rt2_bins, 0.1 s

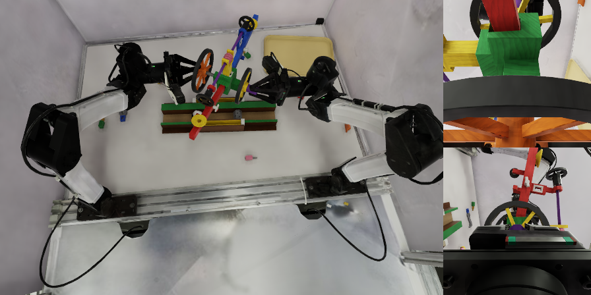R 251 -116 281, 0 100 2, 0 -2 100, 21. L 337 41 284, 1 -100 -3, 0 3 -100, 26. Camera -145 5 885, 36 -2 -93, -9 -100 -2

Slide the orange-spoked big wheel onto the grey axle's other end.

0 128 128 128 128 128 128 255 127 127 129 128 128 128 255
